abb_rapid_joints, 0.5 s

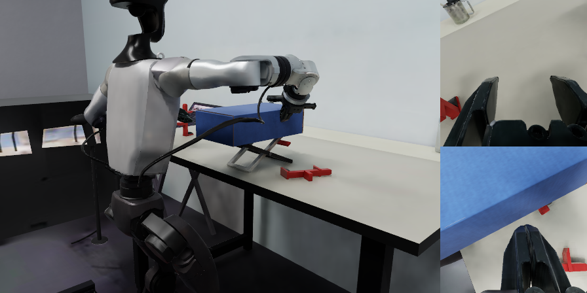R joints -44 -89 32 10 51 22 69, 289 -224 155, 30 63 -72, 90 -44 -1, 0. L joints 9 46 21 -26 -27 30 -24, 299 244 101, 89 -26 -38, -37 -89 -26, 48. Camera -491 -902 317, 62 75 -23, 77 -64 0
T_ROB_R: MoveAbsJ [-44.2,-89.2,32.2,10.2,51.2,22.2,69.1], vmax, fine, tool0;
T_ROB_R: g_MoveTo 0.0;
T_ROB_L: MoveAbsJ [8.6,45.6,20.8,-26.0,-26.9,30.5,-24.1], vmax, fine, tool0;
T_ROB_L: g_MoveTo 48.4;

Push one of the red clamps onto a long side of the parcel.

T_ROB_L: MoveAbsJ [6.5,39.1,28.0,-14.6,-30.3,30.4,-19.3], vmax, fine, tool0;
T_ROB_L: g_MoveTo 48.2;
